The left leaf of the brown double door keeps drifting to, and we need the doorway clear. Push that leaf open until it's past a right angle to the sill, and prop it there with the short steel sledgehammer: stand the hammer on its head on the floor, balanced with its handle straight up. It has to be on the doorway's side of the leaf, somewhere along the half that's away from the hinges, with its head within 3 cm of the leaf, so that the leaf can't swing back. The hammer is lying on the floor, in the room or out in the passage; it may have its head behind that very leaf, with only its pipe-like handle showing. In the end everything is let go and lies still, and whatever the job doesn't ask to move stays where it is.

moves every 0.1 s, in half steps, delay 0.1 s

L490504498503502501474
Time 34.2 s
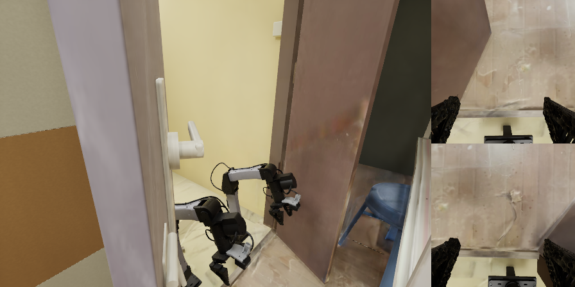C520 R524672385535589471436500423094 L591673460532589468433497425094

L479508496503506501474
L449516490506514504486
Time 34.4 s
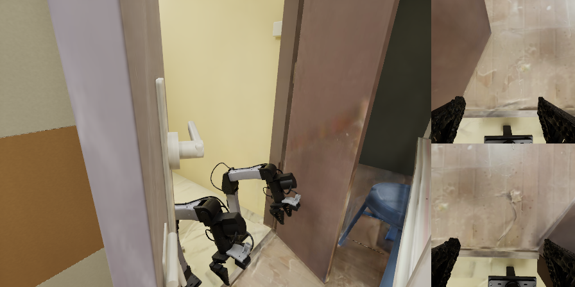C520 R524672385535589471436500423094 L591673460531590468433497426075

L423524489511522504500
L386528485512534503500
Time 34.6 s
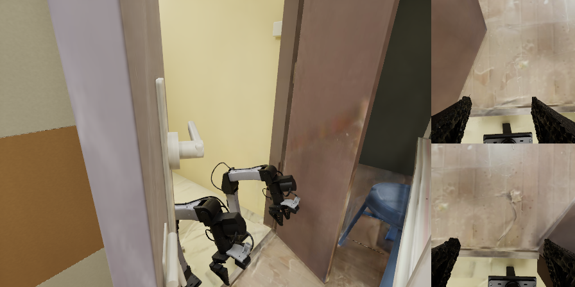C520 R524672385535589471436500423094 L588675458528591468430497429068

L360534490514542502500
L345542497516550506500
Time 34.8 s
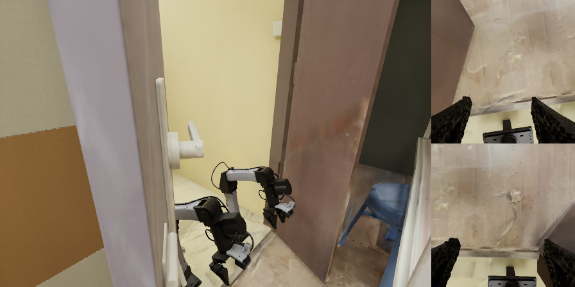C520 R524672385535589471436500423094 L579677454524591467422498438068

L341548503517556508500
L346552508517560510500
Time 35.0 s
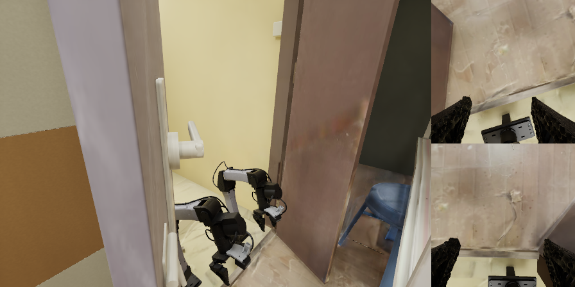C520 R524672385535589471436500423094 L566681452518592466412499452068

L349554511517564510500
L356552516517566510500
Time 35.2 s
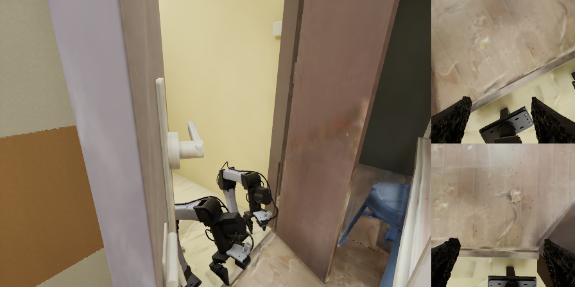C520 R524672385535589471436500423094 L552685451509594467404499471068

L358552520517568510500
L359550524517568510500
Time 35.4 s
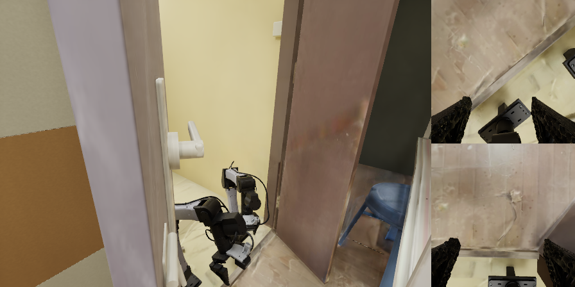C520 R524672385535589471436500423094 L540689451500595469400497492068

L360548525517570508500
L360544525512568508500
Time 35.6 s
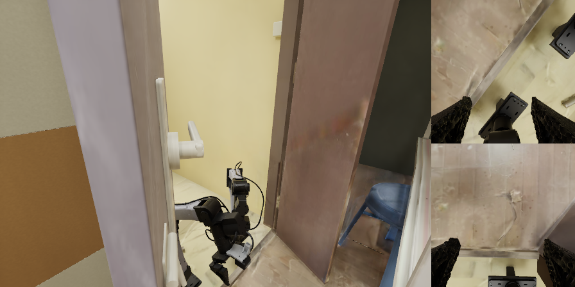C520 R524672385535589471436500423094 L528694452493597476401496514068

L359542522510568508500
L352544518509564509500
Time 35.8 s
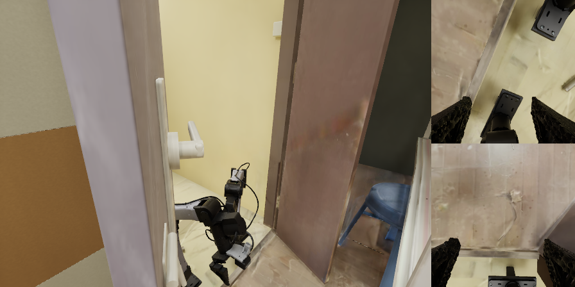C520 R524672385535589471436500423094 L517697455488597481407495535068

L348546518509562509500
L342548520505556511500
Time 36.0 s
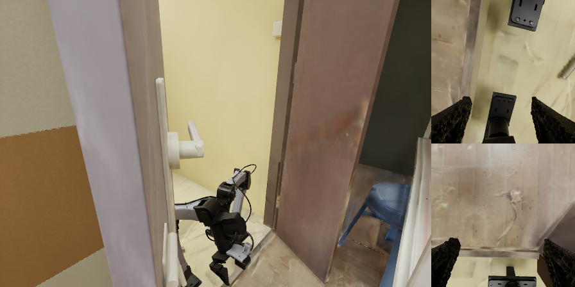C520 R524672385535589471436500423094 L505701457484598487416493554068

L339548522501552513500
L336548525497546512500
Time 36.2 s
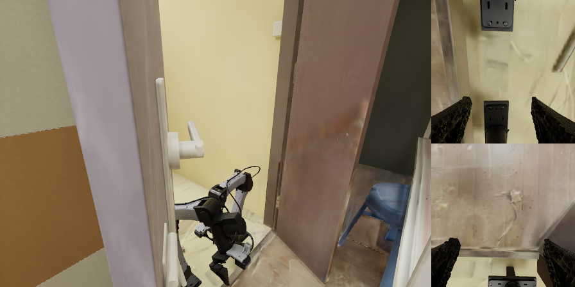C520 R524672385535589471436500423094 L493705459482598492427492568068

L333548524493542514500
L332548525489534516500
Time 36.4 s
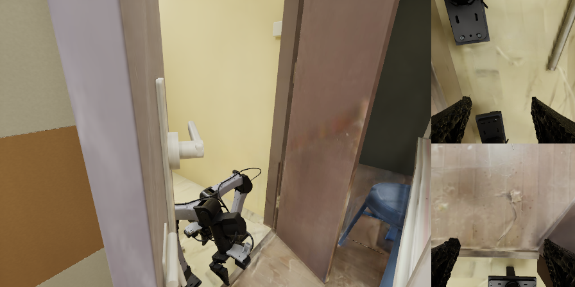C520 R524672385535589471436500423094 L480710462480598495438491578068

L333548522486528517500
L328546518481520522500
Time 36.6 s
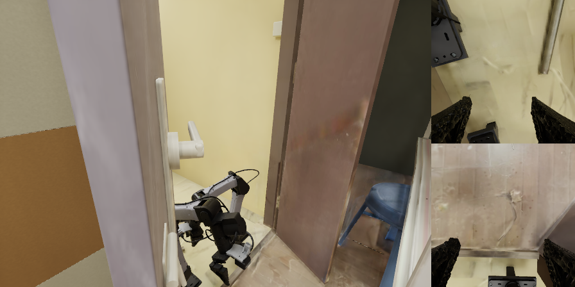C520 R524672385535589471436500423094 L471714465478598497446491584068

L324542513478514523500
L319538507476508529500
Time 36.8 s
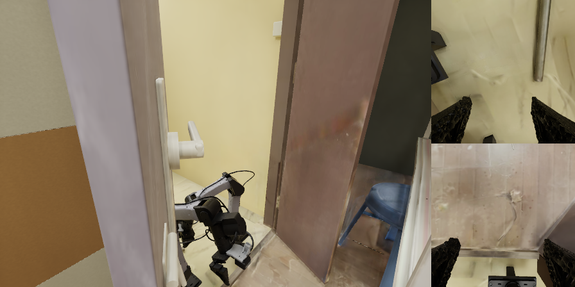C520 R524672385535589471436500423094 L456721469476597497456491589068

L313534503473504534500
L314538500472498536500
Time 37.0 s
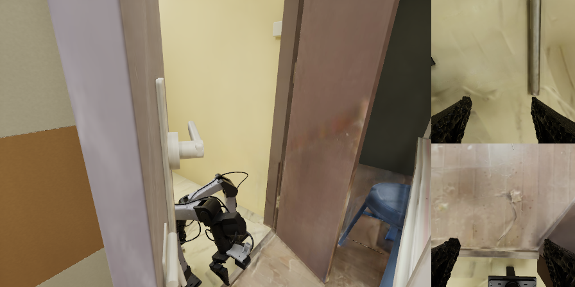C520 R524672385535589471436500423094 L444727472472596494460494592068

L314542500472494536500
L319550498474488540500
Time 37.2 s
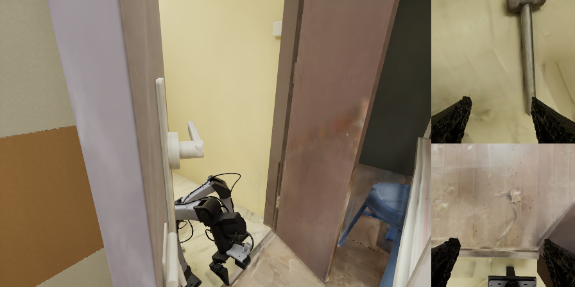C520 R524672385535589471436500423094 L432733474467594490462497593068

L323554496475486542500
L343552492477482541500
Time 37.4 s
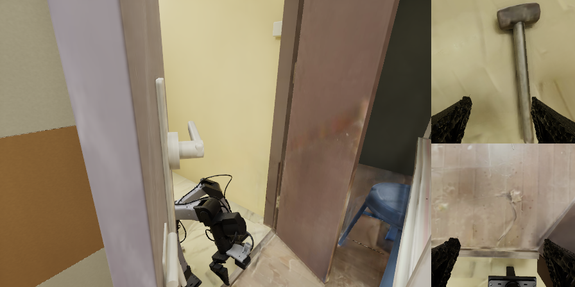C520 R524672385535589471436500423094 L420740475462591485462499593068

L353548489479482540500
L378534487482482539500
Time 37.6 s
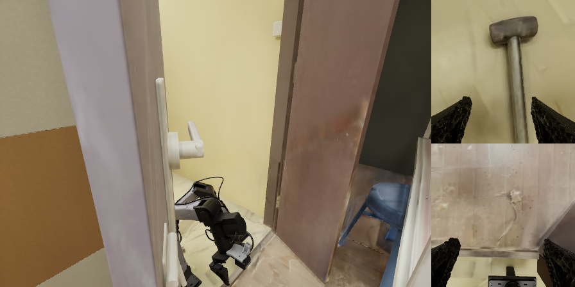C520 R524672385535589471436500423094 L411748476457588480460501592068

L395524486485482535500
L421510485487484530500
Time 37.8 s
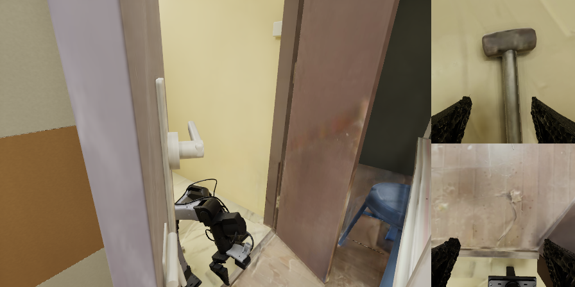C520 R524672385535589471436500423094 L404754476453585476457502590068

L435498487490486526500
L452488491492490521500
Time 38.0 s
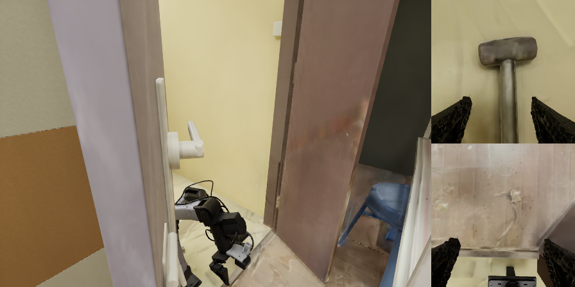C520 R524672385535589471436500423094 L400756475450582473455502589068

L462484493494494516500
L467482495495494513500
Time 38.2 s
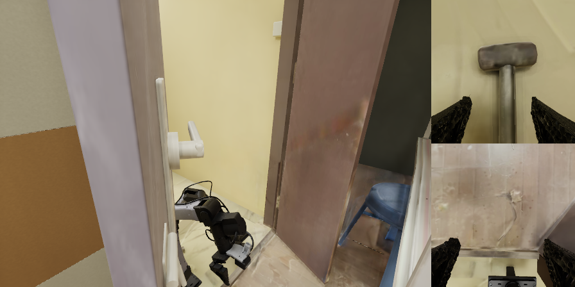C520 R524672385535589471436500423094 L398757474448580471453502588068

L472486497496496511500
L475490498498496510500
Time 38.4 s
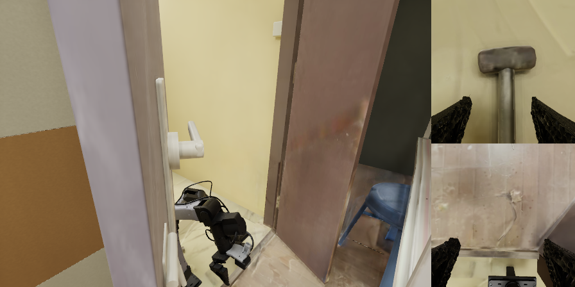C520 R524672385535589471436500423094 L397756474447580471453501588068

L478490499497496508500
L478492499497496508500
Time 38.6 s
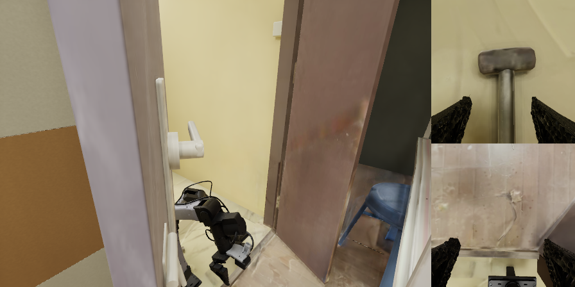C520 R524672385535589471436500423094 L397756474447579470453501588068

L478492499497496508500
L478492499497496508500
L478492499497496508500
L478492499497498508500
L482492499496498506500
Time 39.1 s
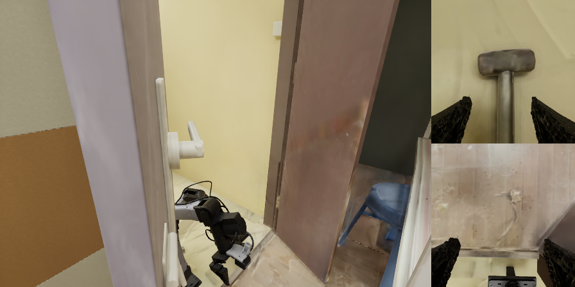C520 R524672385535589471436500423094 L397756474446579470452501588068

L488494499
L492496497
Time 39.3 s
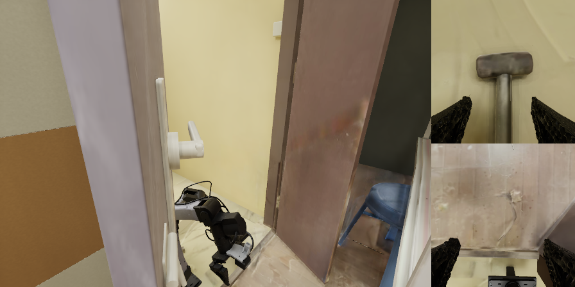C520 R524672385535589471436500423094 L395755474445578469452501588068

L492496497
L493498499
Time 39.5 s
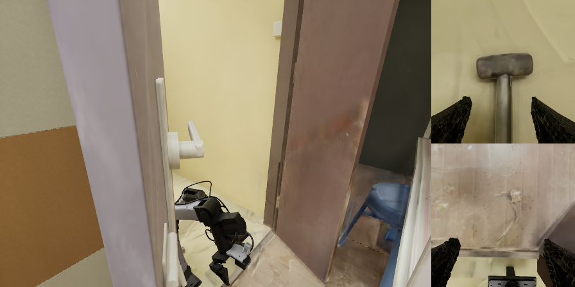C520 R524672385535589471436500423094 L395755474445577469452501588068

L493498499
L495498498
L495498498
L493498499
L493498499
L493498499
L495498498
L496498500
L496498500
L496498500
L498506501
L499514503
L503534507
L507554510
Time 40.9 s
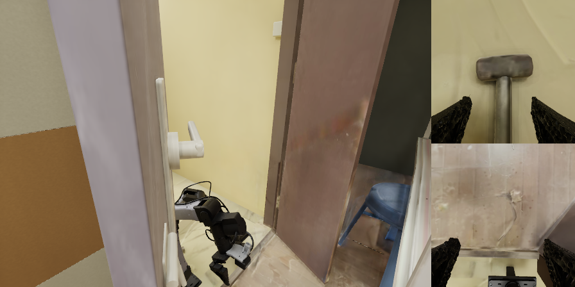C520 R524672385535589471436500423094 L395755474445577469452501588068

L505568506
L504576500
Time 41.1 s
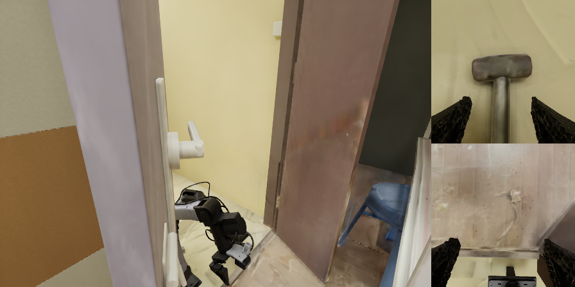C520 R524672385535589471436500423094 L394757474444576468452501588068

L505568496
L499552492
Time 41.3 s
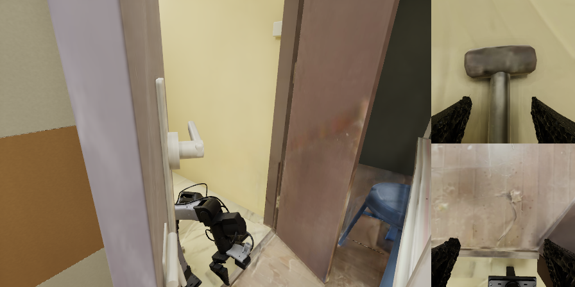C520 R524672385535589471436500423094 L394765475445577469452501588068

L491528491
L484514489
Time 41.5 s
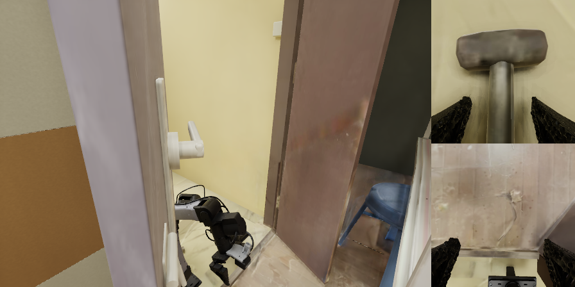C520 R524672385535589471436500423094 L395770475446578469452502588068

L484510489
L488514488
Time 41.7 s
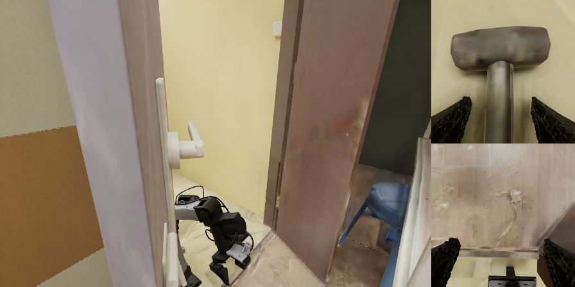C520 R524672385535589471436500423094 L394772475445578469452501588068

L498520490500500500500
L505522491
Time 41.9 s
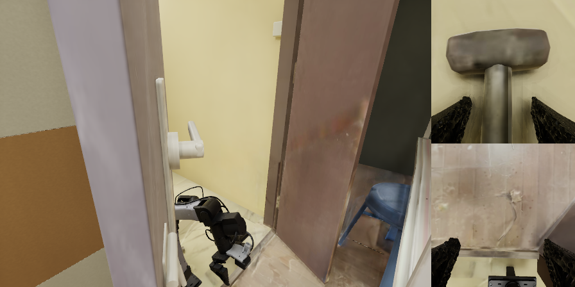C520 R524672385535589471436500423094 L393772475445577469452501588068

L504514494501502497460
L506514493500502496460
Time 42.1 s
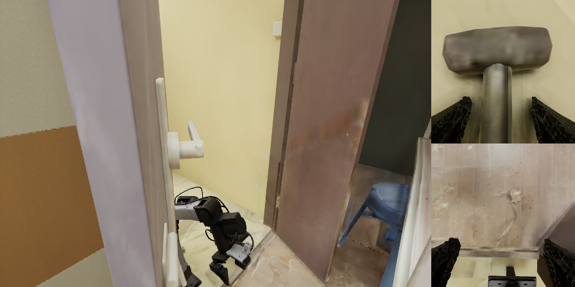C520 R524672385535589471436500423094 L393773475444577469452501588059

L509516496500502496460
L506514499502502495471
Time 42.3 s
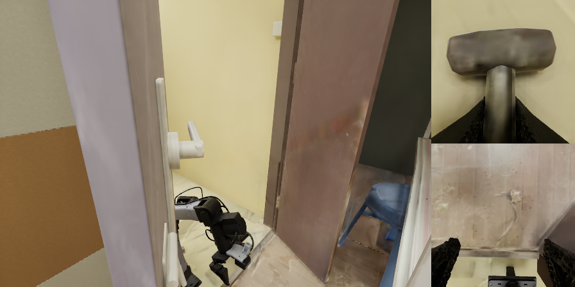C520 R524672385535589471436500423094 L393773474444576467451502587029

L507514501502504495473
L506514499502504495473
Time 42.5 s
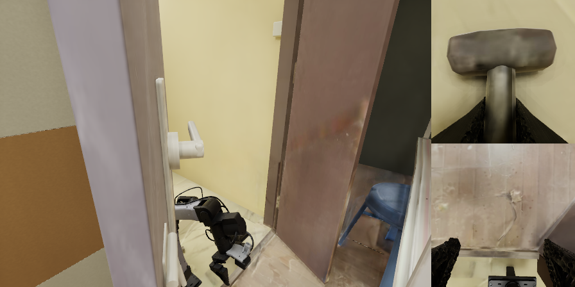C520 R524672385535589471436500423094 L393773474444576467451502587028

L506514499502502495473
L506514499502502495490
L506514499502502495490
L507514497502502495490
L507514497502502495490
L506514499502504495490
L507514501503504497490
L507514501503504497490
L507514501503504497490
L464448492498500521490
L422380482492496545490
L400318472486494561490
L381258464482494578490
L389228458478498578490
L399198451474504575490
L427184445470512564490
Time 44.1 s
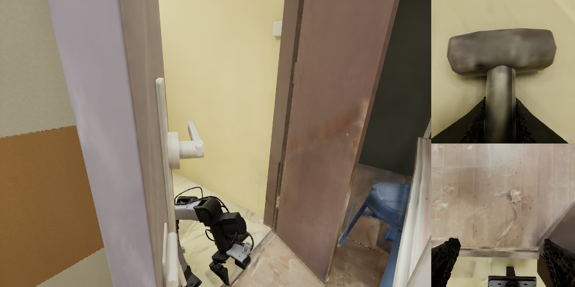C520 R524672385535589471436500423094 L393773474444576467452502588028

L455170439467518554490
L490172434466524542490
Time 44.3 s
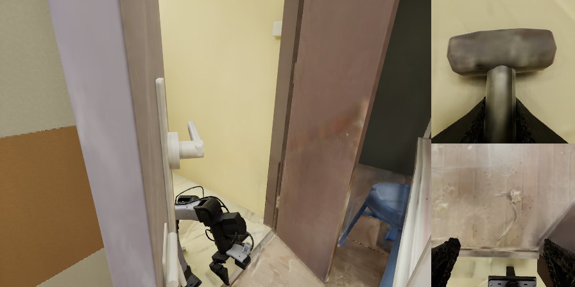C520 R524672385535589471436500423094 L396770474446578469457505590028

L514188433464532532490
L536204433463536525490
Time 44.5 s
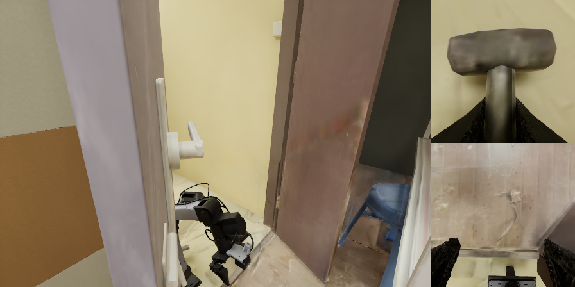C520 R524672385535589471436500423094 L402762471449581471463510593028

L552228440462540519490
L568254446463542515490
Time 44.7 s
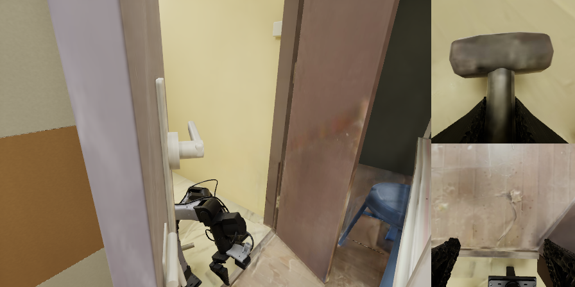C520 R524672385535589471436500423094 L407754468450582472470514594028

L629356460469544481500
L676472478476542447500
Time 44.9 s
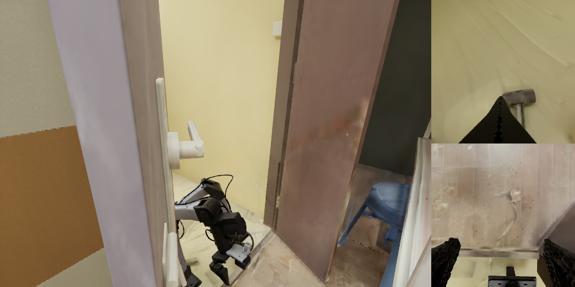C520 R524672385535589471436500423094 L405722461434567466473521594000

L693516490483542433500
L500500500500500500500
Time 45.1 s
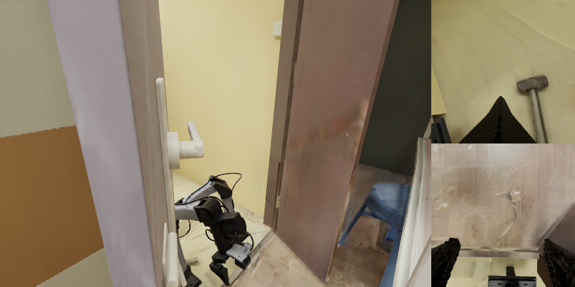C520 R524672385535589471436500423094 L416715457437569464481531593000

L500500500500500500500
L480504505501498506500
